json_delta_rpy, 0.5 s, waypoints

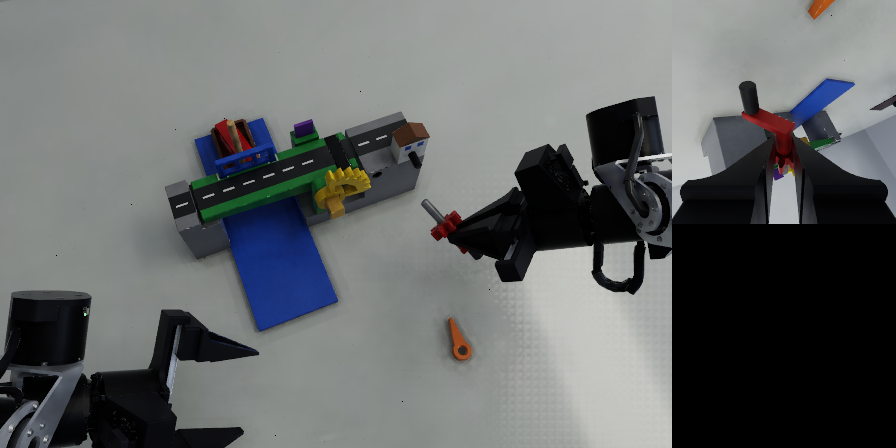R 311 -188 96, 32 69 -65, -65 66 38, 14. L 197 82 90, -2 -80 -60, 78 -39 49, 82. Camera 109 2 636, 41 -9 -91, -22 -98 0

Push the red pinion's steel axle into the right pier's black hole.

{"right": {"position": {"x": 7.8, "y": 32.5, "z": -7.8}, "rotation": {"roll": 14.5, "pitch": 11.4, "yaw": -7.9}, "grip": 0.00}, "left": {"position": {"x": 0.2, "y": -0.1, "z": 0.0}, "grip": 0.95}}
